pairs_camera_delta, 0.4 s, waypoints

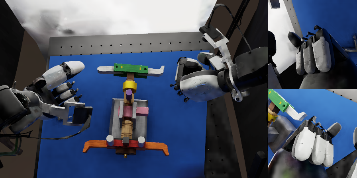R 157 -69 727, 17 -17 97, 82 -52 -24, 23, tips 46 99 66, 49 48 71, 27 75 4, 40 74 -11, 54 71 -26. L -137 -48 675, 29 -89 36, -30 27 91, 28, tips 30 -102 71, 28 -51 74, 13 -73 13, 26 -76 -3, 41 -77 -15. Camera 684, 0 -46 -89

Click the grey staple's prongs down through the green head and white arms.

R: position x=+0 y=+0 z=+0 grip=+6 thumb thumb_x=+0 thumb_y=-1 thumb_z=+0 index index_x=+0 index_y=+1 index_z=+0 | L: position x=-32 y=+19 z=+7 rotation rx=+7.7 ry=-14.1 rz=+27.3 grip=+13 thumb thumb_x=-1 thumb_y=-3 thumb_z=+1 index index_x=+0 index_y=+3 index_z=+1 middle middle_x=+0 middle_y=+0 middle_z=+0
